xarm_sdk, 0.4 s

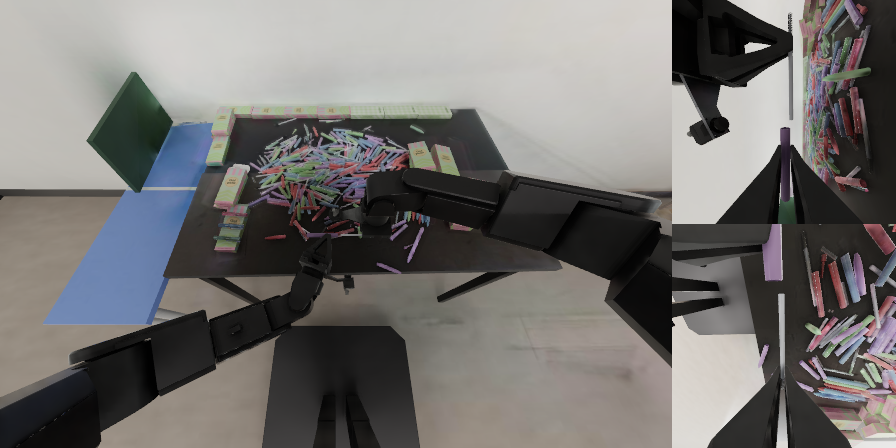R 475 -69 126, -1 -2 -100, 100 -2 -1, 4. L 462 46 120, 93 -35 8, 8 0 -100, 10. Base. Camera 217 25 626, 50 0 -87, 0 -100 0
right.set_servo_cartesian([474.9, -68.6, 126.3, -179.5, 1.2, 88.7])
right.set_gripper_position(36)
left.set_servo_cartesian([462.4, 46.2, 120.2, -85.5, 1.5, -110.4])
left.set_gripper_position(83)
base.move(0.0, 0.0, 0.0)

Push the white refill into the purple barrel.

right.set_servo_cartesian([477.2, -69.4, 128.7, -180.1, 2.1, 89.5])
right.set_gripper_position(0)
left.set_servo_cartesian([462.4, 46.2, 120.2, -85.5, 1.5, -110.5])
left.set_gripper_position(25)
